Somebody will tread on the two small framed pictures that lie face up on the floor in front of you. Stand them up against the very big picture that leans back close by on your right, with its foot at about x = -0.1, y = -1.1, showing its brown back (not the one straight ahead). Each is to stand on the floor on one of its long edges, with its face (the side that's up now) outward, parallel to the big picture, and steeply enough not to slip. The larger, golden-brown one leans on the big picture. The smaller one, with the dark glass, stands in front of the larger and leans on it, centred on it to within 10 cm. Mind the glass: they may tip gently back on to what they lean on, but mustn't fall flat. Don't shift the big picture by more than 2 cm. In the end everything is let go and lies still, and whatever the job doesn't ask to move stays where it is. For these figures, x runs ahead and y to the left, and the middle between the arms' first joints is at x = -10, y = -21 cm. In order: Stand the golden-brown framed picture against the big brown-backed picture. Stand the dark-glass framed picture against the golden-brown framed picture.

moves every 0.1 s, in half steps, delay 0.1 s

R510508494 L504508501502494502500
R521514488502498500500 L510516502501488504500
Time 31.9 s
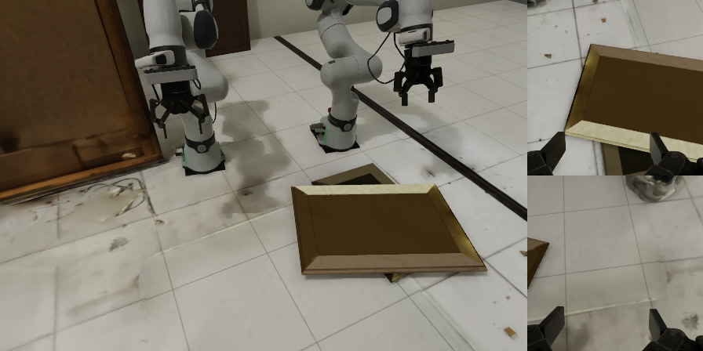C542 R446629429511587453403498474088e424582579 L620629474512587453402501478087e568583617

R547534472506498501491 L521538505502470509490
R571550457507496504491 L533556508505456513490
R600570439512496503482 L547576509506440518481
R619584427514496503490 L555590508508430520490
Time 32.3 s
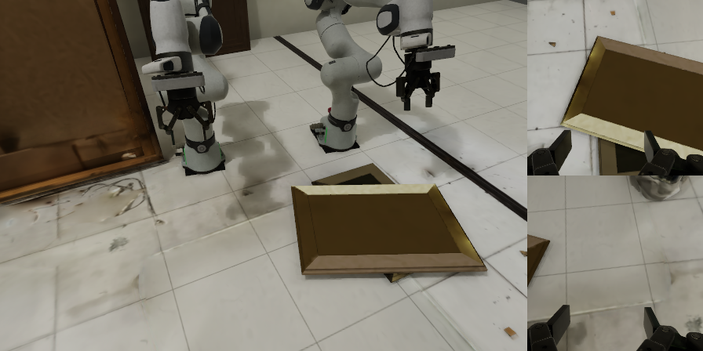C542 R451633426510588454404496472079e424578574 L622634475513589456406497465077e566582615

R629592419516496502482 L560598507507422524480
R634592414518496502490 L562602508507420524490
R635590410520496502482 L562602508506420526480
R636588408520496502490 L560600505508420527490
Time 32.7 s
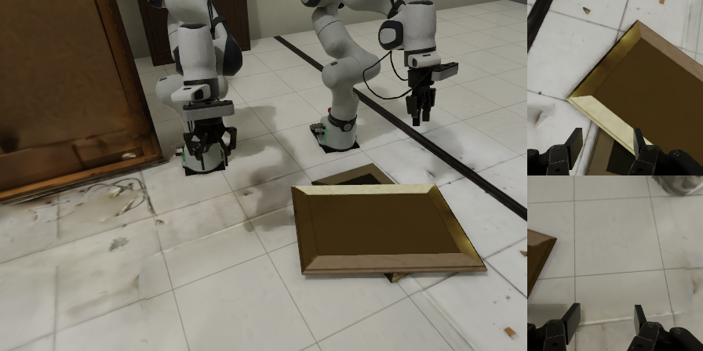C542 R468647417509591460405495468060e428564556 L630648477518592465427489433057e561575604

R638588406518496502482 L560600505508420527479
R638588406518496502490 L558600505508418527490
R638590406516496502481 L559600503508418527481
R634590405516496504491 L559596501506420526490
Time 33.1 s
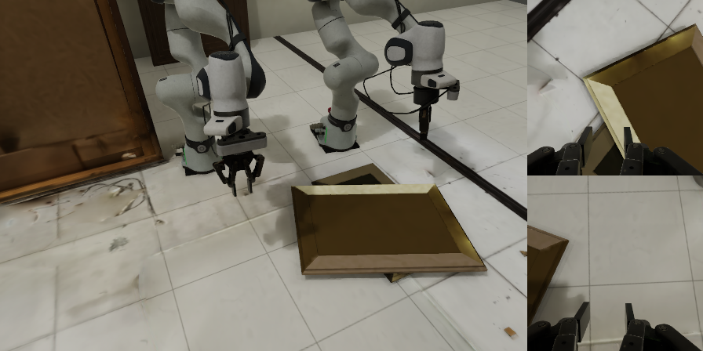C542 R487660407508595468407496464041e437556529 L638663480517596476461485409036e561565588

R631590403515496505482 L562594498506420526481
R629590402515494505491 L562594496506420528489
R631590403513494505481 L561598495508420528481
R630590404515496505490 L561600493508422528490
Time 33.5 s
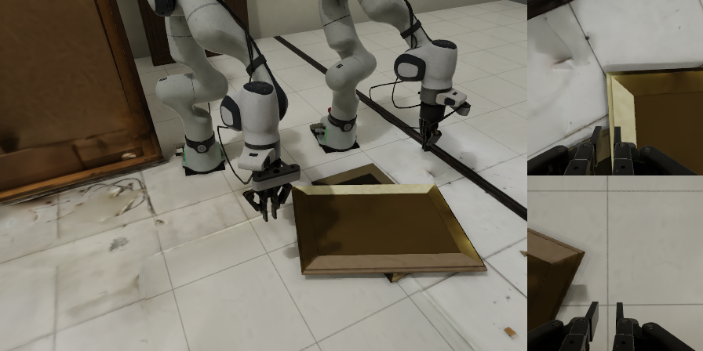C542 R506674396507597476408497460022e446557503 L646677482512598486502486401016e569558571

R629592408515496507483 L559612493507432524485
R627594410515496507492 L558622490503442521494
R620602412513498507488 L549626491503460515494
R614610415509500506495 L541626491502472511500
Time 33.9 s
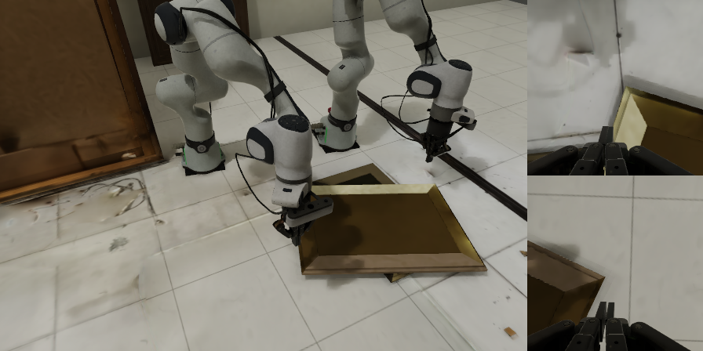C542 R525688385506598483410498456005e455568480 L654693484505600493535491407001e585555554

R593612425505500505500 L531602489501484506500
R577610431503502505500 L525578489499490504500
R553586446 L519544490
R537560455499504506500 L516518491
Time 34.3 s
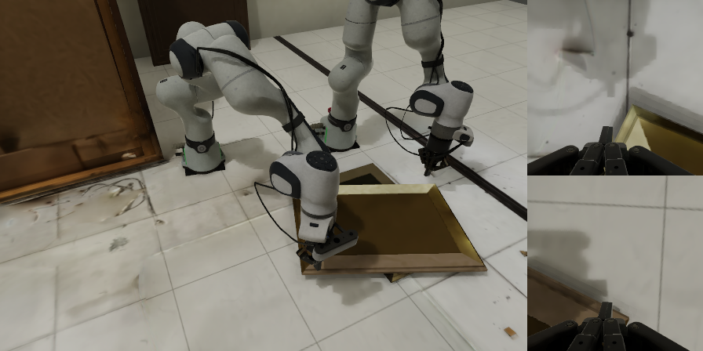C542 R539705377506599487411499455000e464582465 L657709484501600494543494410000e600557542

R520528468497504505500 L513500495
R509504477497504505500 L511494496
R502492484497502505500 L509492498
R496488489499502506500 L508494500
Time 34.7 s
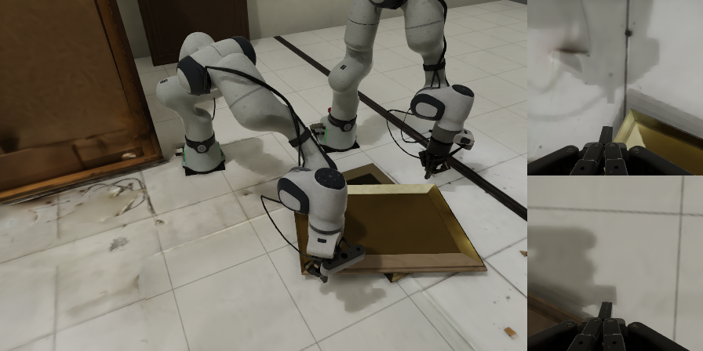C542 R543712373506599487411499455000e468590460 L658711483501600494544494410000e603558540

R494490490499502506500 L508494500
R494492492 L506496501
R495494493 L502496500
R497496495
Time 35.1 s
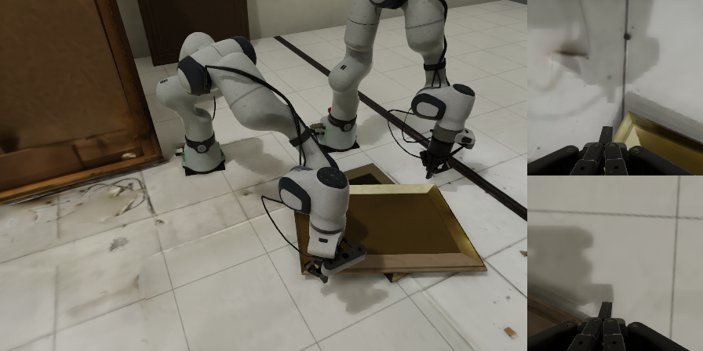C542 R543711373504599487411498455000e469590460 L659711483501600493545493411000e603558540

hold
hold
hold
hold
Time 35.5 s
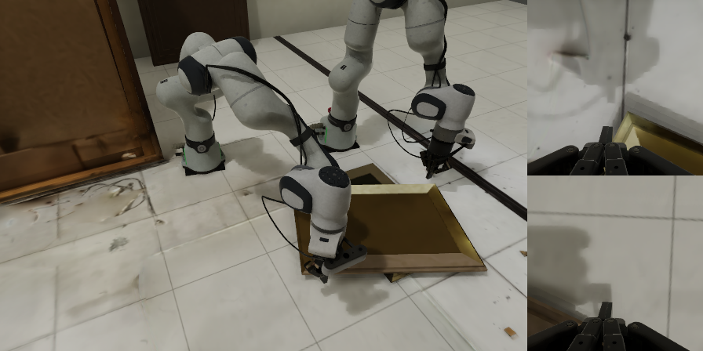C542 R542710372503599487410497456000e469590460 L659711483501600493545493411000e603558540

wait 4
R498520510500502498500 L495516505500504498500
R496536520500504498500 L490534510
R497554522 L490554506
R497564522 L489570502
R499550520 L492568492
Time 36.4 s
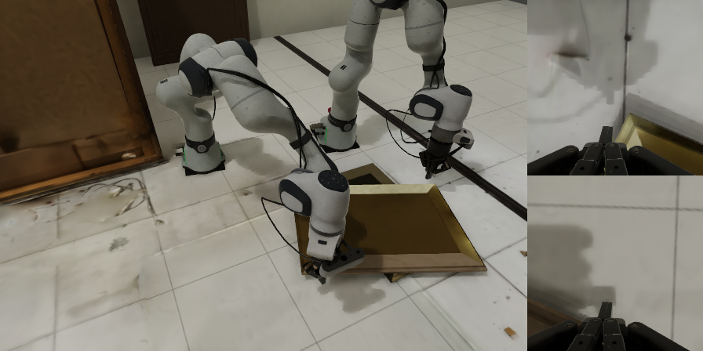C542 R542715374502599488410497457000e469591460 L659712483503600493544492411000e604559540

R499534520 L493558484
R498514520 L499542477
R494500519 L508528473
R489494520 L514522473
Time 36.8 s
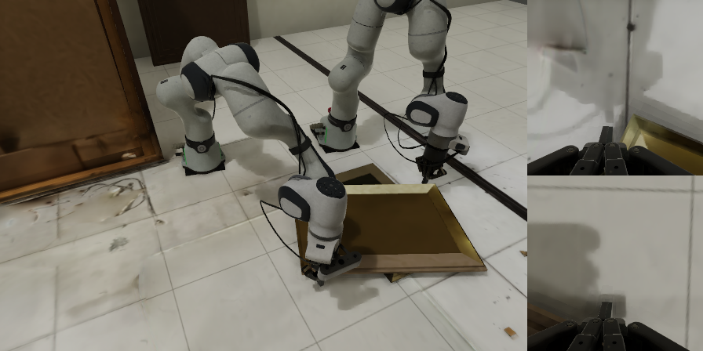C542 R542721376502599488410497457000e471594459 L658718482503600493544492410000e609561536

R483492521 L518520473
R478488526 L521522472
R473486531 L524522468502502502500
R467484538 L525524461
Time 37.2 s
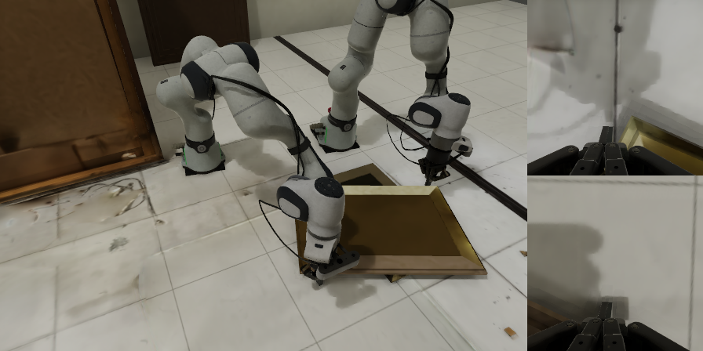C542 R541723378503599488410497457000e470593459 L660717479504600492544491410000e610561535

R463484545500500500500 L529524455
R457484552 L530526449501502504500
R454484557 L533526444
R453484563500500498500 L533528438
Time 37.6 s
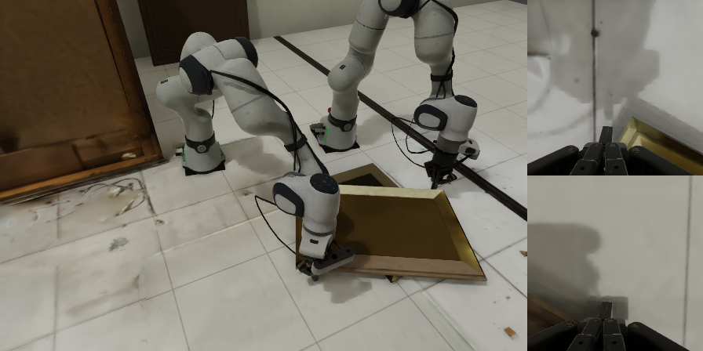C542 R538722381502599488410496457000e469590461 L664717473504599490543489410000e612563533

R450486569503500497500 L534528432501502504500
R449484572 L533530427
R450484575 L531530425
R456484578503500497500 L529532425501500504500
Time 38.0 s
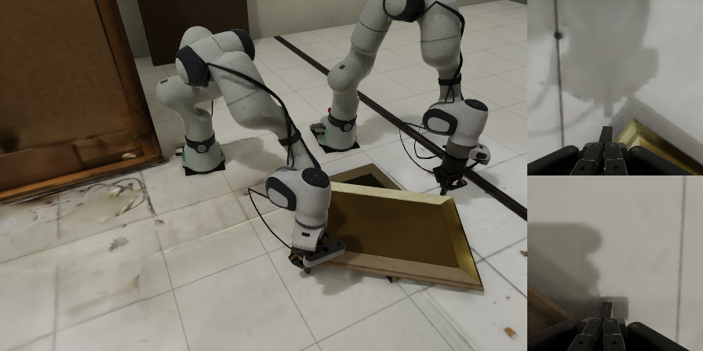C542 R532723388501599489410496457000e467585464 L669716464504599488543488410000e615565529

R459482581 L527532424
R461482581503502497500 L526534424
R463482582 L522534423503500503500
R467482583503502497500 L520534420502502502500
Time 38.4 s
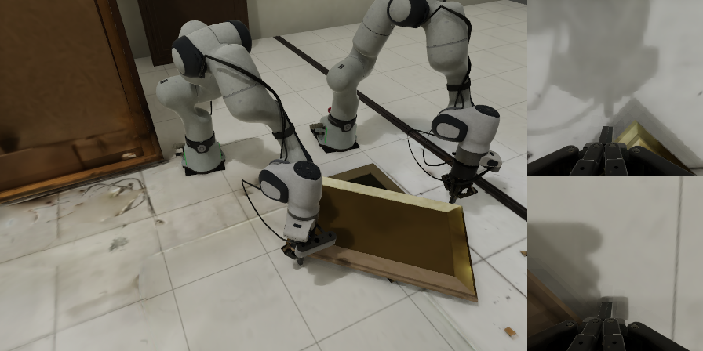C542 R528723396500600491410496457000e465580467 L673716454504599487543486411000e618569525

R469482583 L516534420
R473482584503500497500 L514534421
R473482584 L512534421503500503500
R477482585503500495500 L510534420
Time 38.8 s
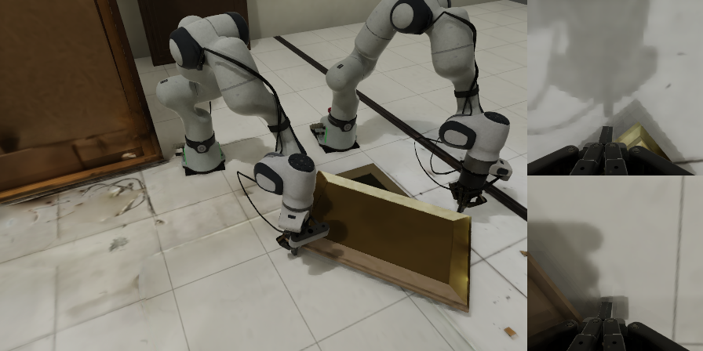C542 R524723405499600492410496457000e464576471 L675716442505599485543484411000e620572520

R477482585503502495500 L508534420503500503500
R481482586503502495500 L506534419
R483482584503502495500 L504536419502502502500
R485482585503502495500 L500536420
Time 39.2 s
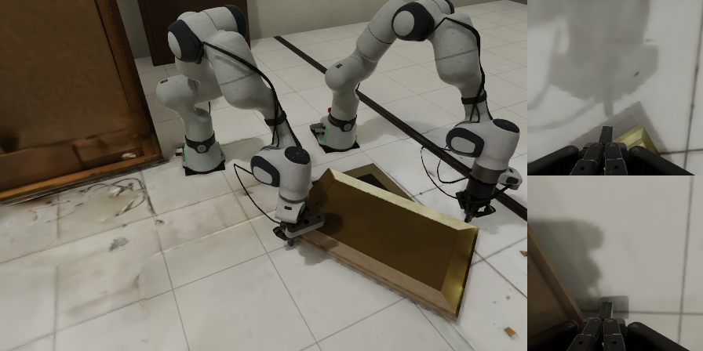C542 R522723414499600494410497456000e462573474 L676716431505599483543483411000e622576515

R487482583503504495500 L498538420
R489482584503504495500 L491542420504500501500
R491482584503504495500 L490542420
R494480583503504497500 L485546421
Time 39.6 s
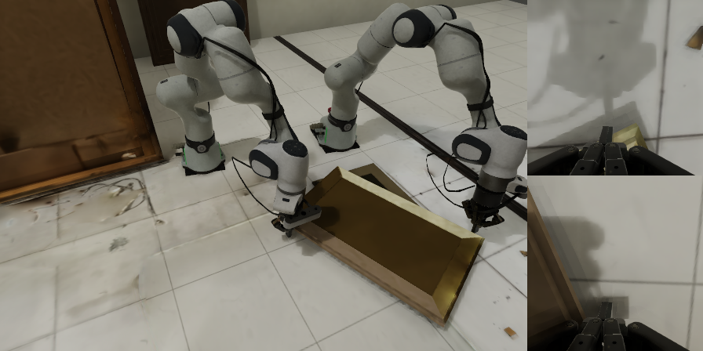C542 R521723423499600496410497456000e461571478 L675714419505598481543481412000e622580510

R496480583 L483550420504502501500
R498480582501504496500 L481552422
R500480580501504494500 L478554423
R502482580501504494500 L474554424505502503500
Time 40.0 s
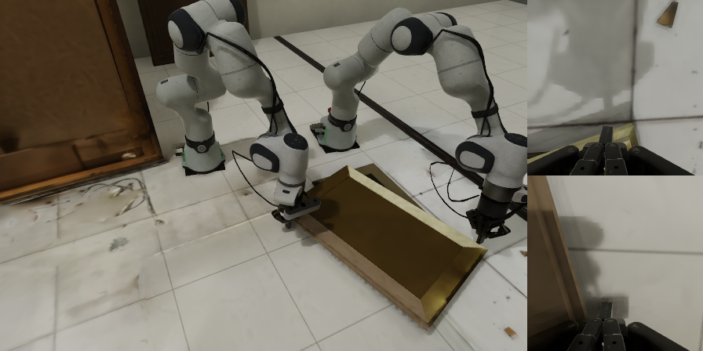C542 R521723433498600497410497456000e462568481 L673714407506598479543479412000e621584505

R503482577501504494500 L472556426
R501482560501504494500 L477558446506500501500
R500482553501504494500 L476558452
R500482547501504494500 L478558460506500501500
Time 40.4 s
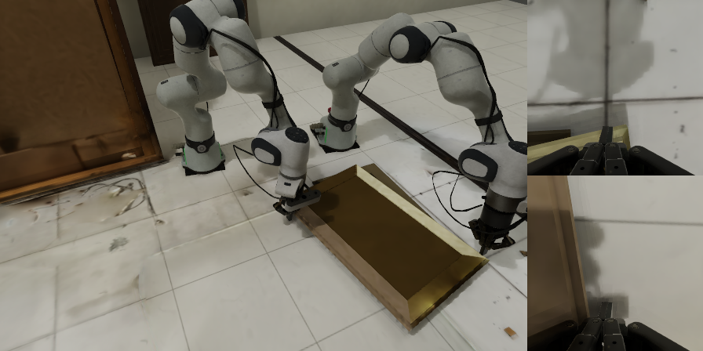C542 R523723441498600499410498456000e462567484 L670713397506597478543478412000e620589500

R500482543 L475558464506502501500
R501482541 L476558468506502501500
R500482537 L480556473508502502500
R498482534 L481556477508502502500
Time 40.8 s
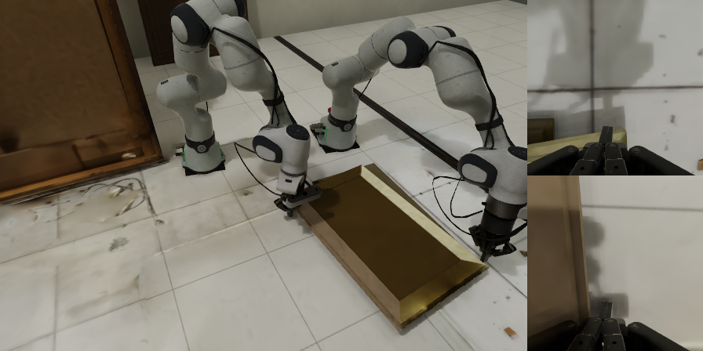C542 R524723445498600500410498456000e462566486 L668713391506597477543477413000e619591498

R497484532 L482556481508500502500
R496484526 L484556488508500502500
R496484526 L484556490508500502500
R496482526501504496500 L484556490508502502500
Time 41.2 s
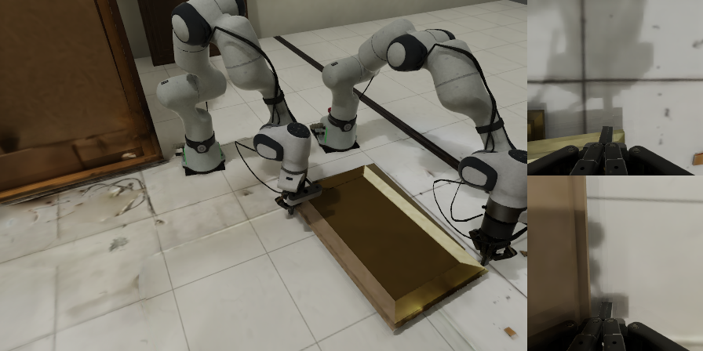C542 R524723448498600500410498456000e463566487 L667713388506597477543476413000e619593496

R496482526 L482556490508502502500
R495482523 L485556493508502502500
R493482521 L486556497508502502500
R492482519 L487556501510502502500
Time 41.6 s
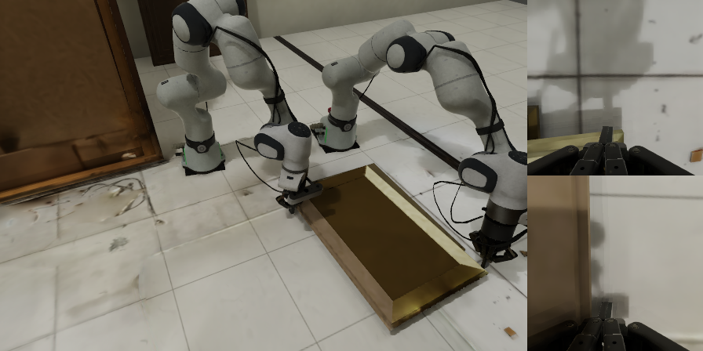C542 R525723449498600500410499456000e463566487 L666713386506597476543476413000e618594496

R490482516 L489556504510500502500
R491484514 L489556504510500502500
R492486508 L489556504508502502500
R495492503 L487554503508502502500
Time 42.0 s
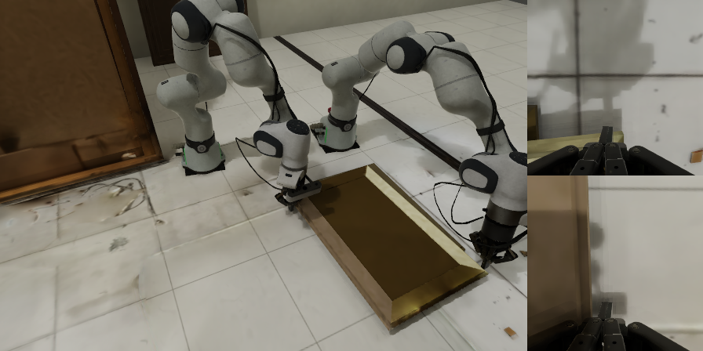C542 R524721451499600501409499458000e462565489 L666714386506597477543477413000e618594495

L487552505508502502500
R501504496 L487548505506502501500
R503506497 L489540504
R503506497 L498516498
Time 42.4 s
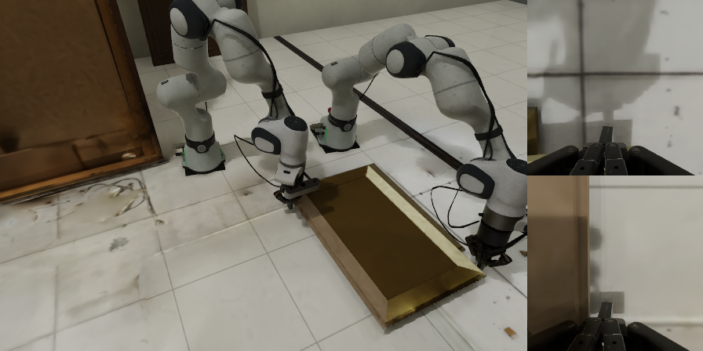C542 R524720452500600500409500458000e461564491 L664720387505598480542480412000e618597493

R503506497 L510492494
R500500500 L500500500500500500500
L500500500
hold
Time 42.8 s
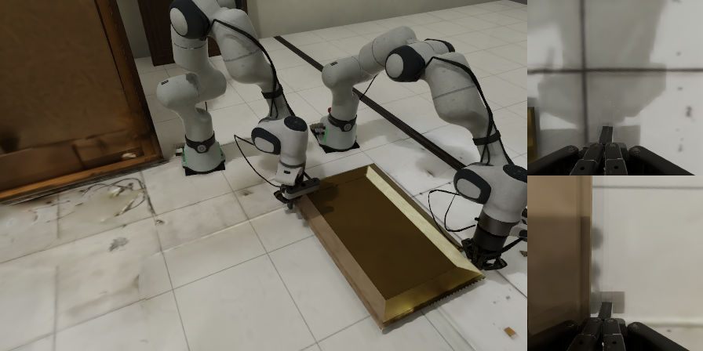C542 R524720452500600500409500458000e461564491 L663723387505598481542481411000e618599492

hold
R496492499 L503492503
R495486497 L505486503
R493470486500500498514 L508468510
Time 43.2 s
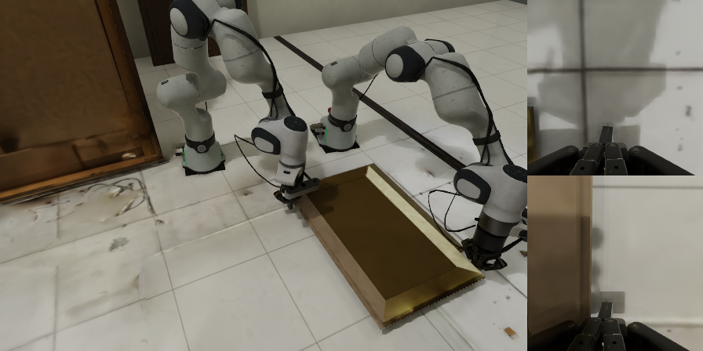C542 R524719452500600500409500458000e460563491 L663723387505598481542481411000e618599492

R491454475501500494507 L511450517
R503442449505502485525 L508430537
R514434429509502477514 L501410558
R534442403513502468540 L485408595502500500500
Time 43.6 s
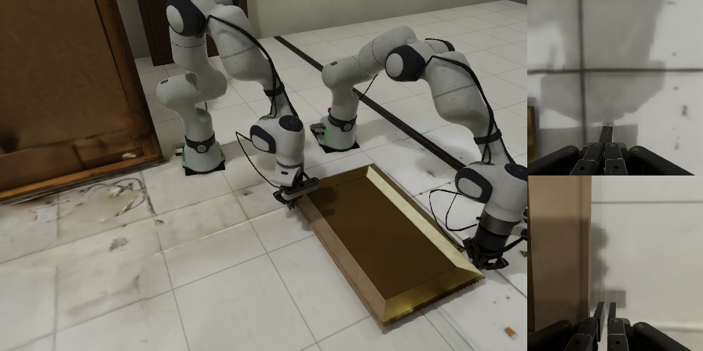C542 R524715447507600502409507459015e458562492 L664721387505598481542481411000e618598493

R555450385519502461533 L465412627505502503500
R577470376522500456540 L447432654509502506500
R596490374527500455533 L438450666511504507500
R616516379530500451530 L432468671511506507500
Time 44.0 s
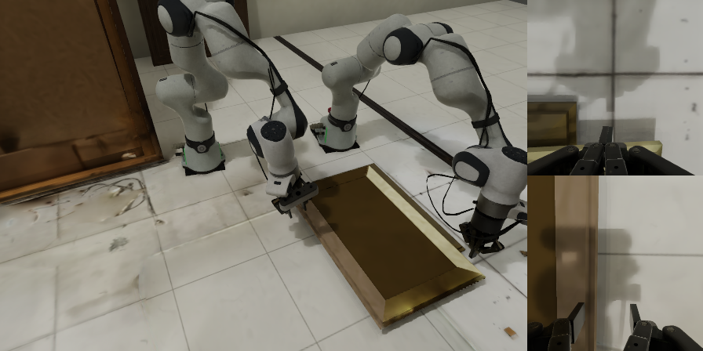C542 R529706431526596507412527460057e454563488 L660713398504599485543484411000e615587499

R627534381530502449517 L430478671511506507500
R627544391530502451513 L431482667511506507500
R619544400527502455505 L434484665511508507500
R599534424523500464507 L439482652509508506500
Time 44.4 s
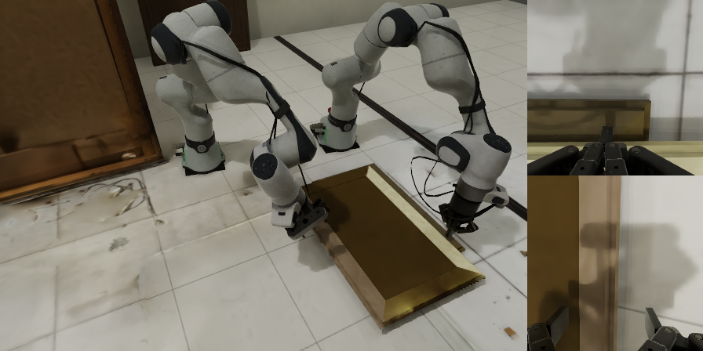C542 R543708414547587517421550465083e452574469 L651714418501600494542494409000e611577507

R579524442519500471500 L444480639507506506500
R555510467515500481500 L456478611503506505500
R538502486511500488500 L468476587
R525496498508498494500 L480474559496504501500
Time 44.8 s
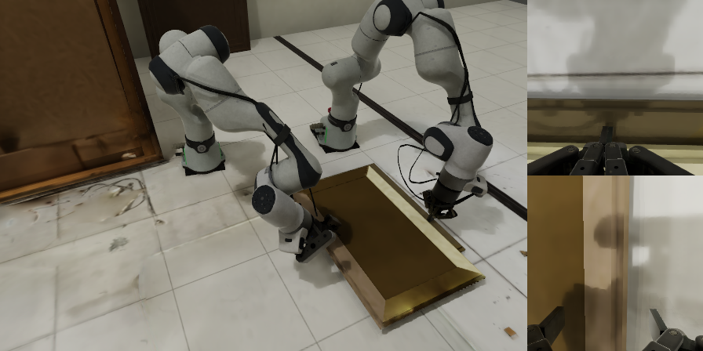C542 R552713405557579521427561469088e451585457 L643716435498600501540502408000e608571513

R518494504507498495500 L489472541494504501500
R513496505507498495500 L494472527494502501500
R509498504507498497500 L497472522494502501500
R508502502505500497500 L498474520494502501500
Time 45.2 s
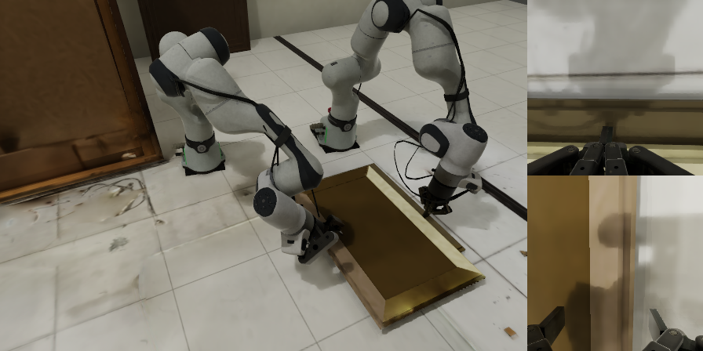C542 R554712405558578523428563469088e451586456 L642716438497600502540503408000e607569515

R506504499 L498474520494502501500
R504504499 L496476520494502501500
R502504500 L494480519
L495486513
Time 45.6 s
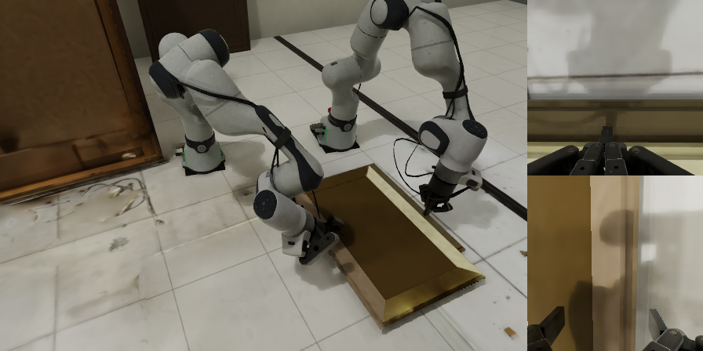C542 R555712405559577524429564471088e451587455 L642713440497600500539501408000e606568518

L496494507
hold
L503506497
L503506495
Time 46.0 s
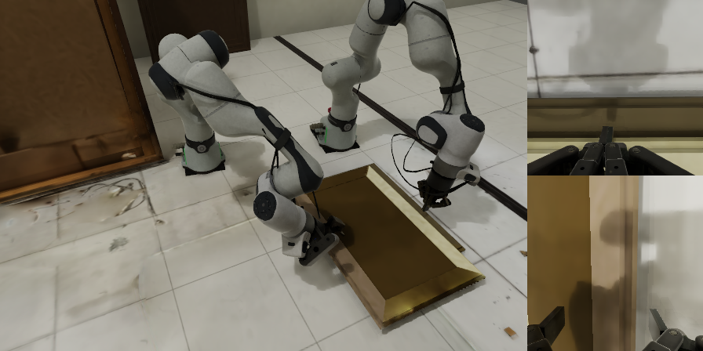C542 R555712405560577524429564471088e451588455 L641712442497600499539500408000e605566520

L503506495
L502506492
L502506492
L502506492
L502506492
L502506492
R503512503 L503522488
R509524504 L504534484
R511526505 L503534486
R515534505 L500534490
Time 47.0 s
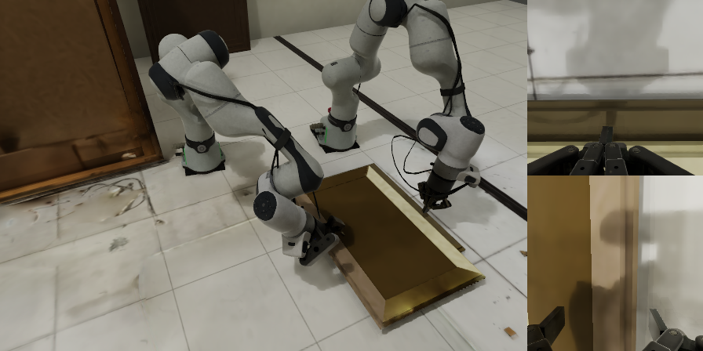C542 R555712406560576524429564471088e451588455 L641714441497600499539500408000e606567518

R520536504 L500528492
R520534502 L499518494
R521532499 L499514494
R521530497 L499512496
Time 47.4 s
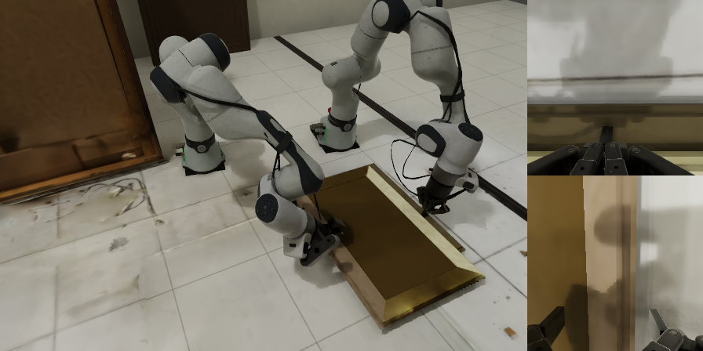C542 R556716408559576525429565472088e452590454 L642718440497600499539500408000e607569515

R518524494 L497512497
R516524493 L497516497
R516524493 L497520497
R514526493 L497522497
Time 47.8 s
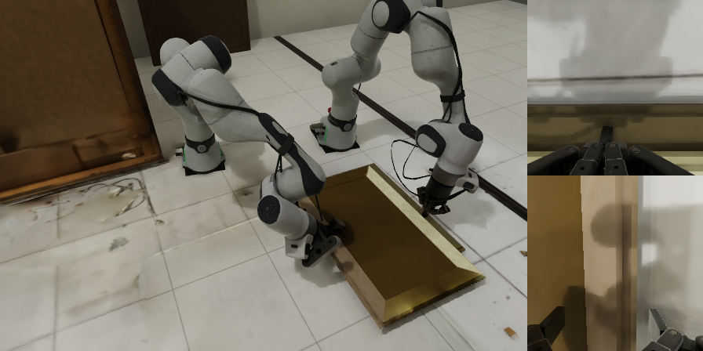C542 R558717408560576525429565472088e453591453 L642718440497600499539500408000e607570515

R514526493 L497526497
R512524492 L497526497
R510520492 L497526497
R508518492 L496526499
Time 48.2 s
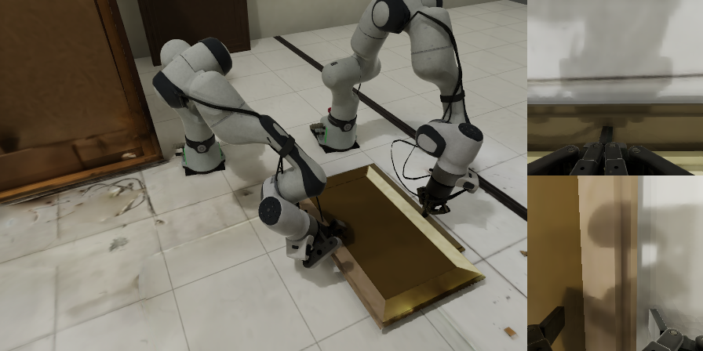C542 R558718408560576525429565472088e453592453 L642718440498600499539500408000e607570515

R508518494 L496526499
R505518495 L496526499
R503518497 L496526499
R498518498 L496526499
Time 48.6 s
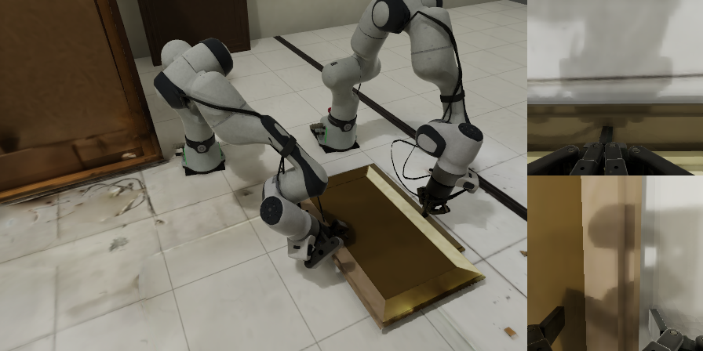C542 R559718407560576524429565471088e454592453 L642718440498600499539500408000e607570515

R498518500 L496526499
R496518501 L496526499
R496518501 L496526499
R496518501 L496526499
R496518501 L496526499
R496518501 L496526499
R496518501 L496526499
R502510502 L495518497
R507500506 L495512497
R513498507 L489512495
R518496510 L485512495
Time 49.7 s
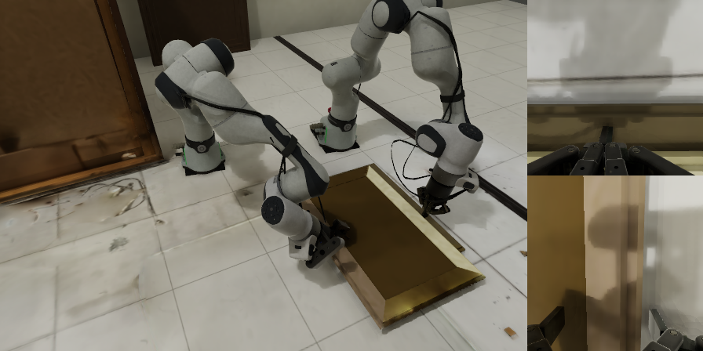C542 R560718407560577524429564470088e455592453 L642718440498600499539500408000e607570515

R518490510 L481512492
R516484510 L479512491
R511472507 L479512493
R507460504 L479512493
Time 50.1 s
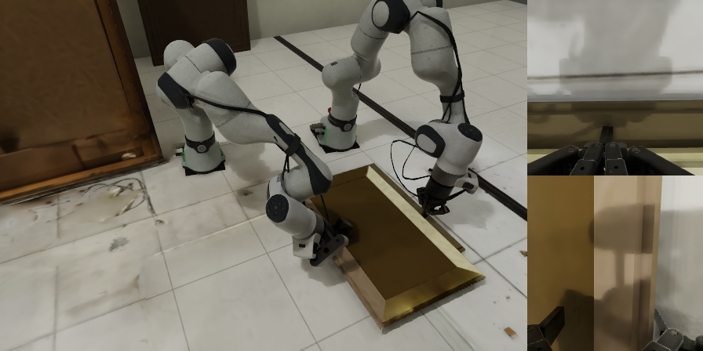C542 R563718409559577524430564469088e456593453 L641718439497600499538500408000e607570515

R505432503 L480512496
R507402504 L480512496
R507398506 L480512496
R514376511 L480512496
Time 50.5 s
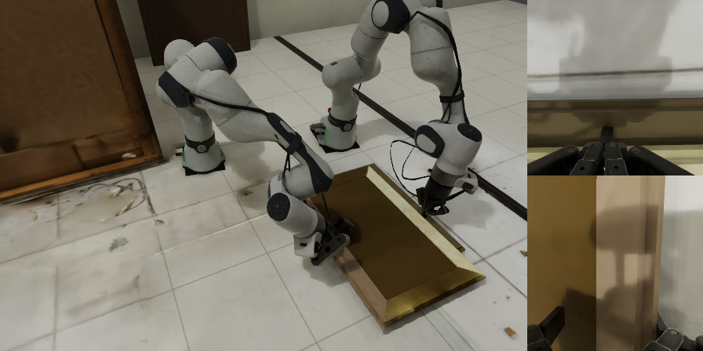C542 R564716408560577523430564469088e456591454 L641718439497600498538500407000e607570515

R518364520 L480512496
R519368527506500501500 L479512495
R525364536508500502500 L479512495
R530362542508500502500 L479512495
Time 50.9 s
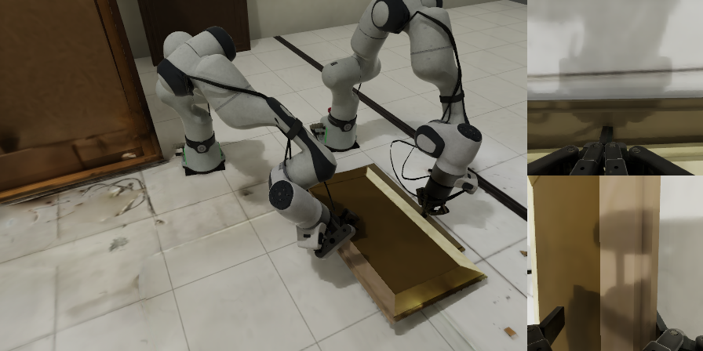C542 R565704406560577522430564468088e456586458 L641718439497600498538500407000e607570515

R534362547508500502500 L479512495
R531386546508500502500 L479512495
R536388549508500502500 L479512495
R542388551508500502500 L479512495
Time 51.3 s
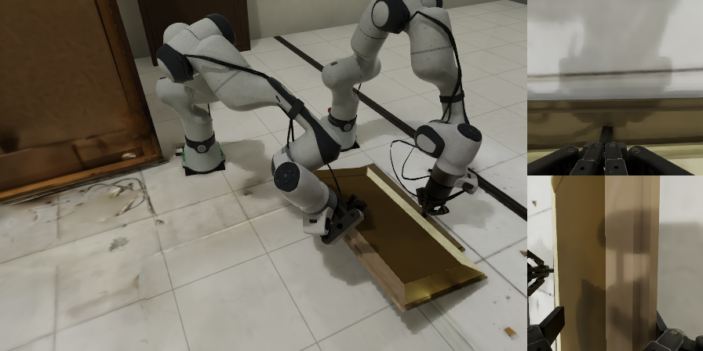C542 R568691406560577522430563468088e456579464 L641718439497600498538500407000e607570515

R548382552508500502500 L477512495
R544398551508500502500 L477512495
R550398552508500502500 L477512495
R551398555508500502500 L477512495
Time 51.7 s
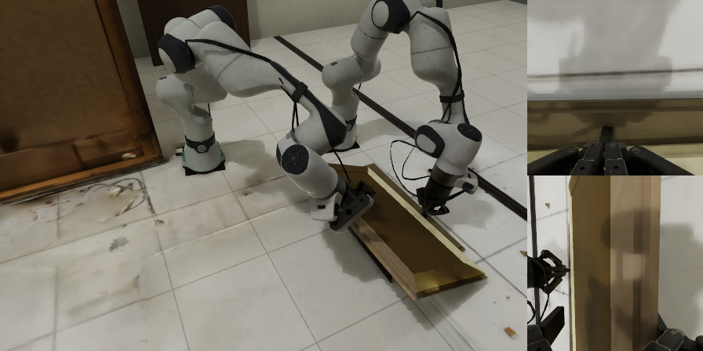C542 R572680408560577522430564469088e456575468 L641718439497600498538499407000e607570515

R557392556508500502500 L477512495
R544410549507500504500 L477512495
R546408549507500504500 L477512495
R546408549507500506500 L477512495
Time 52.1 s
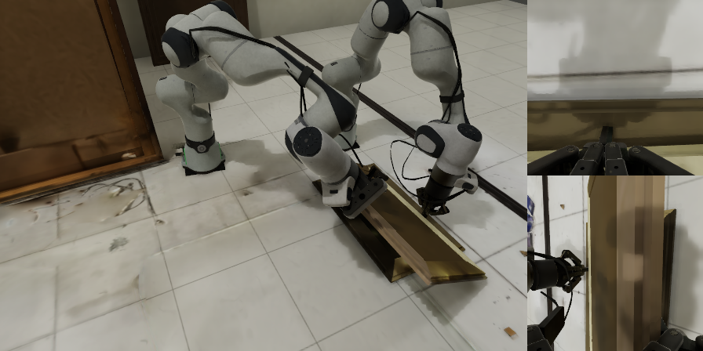C542 R579669412561576522430565469088e458573472 L641718439497600498538499407000e607570515

R543414547507500506500 L477512495
R547414546505500505500 L477512495
R545418545505500505500 L477512495
R540426542505500505500 L477512495
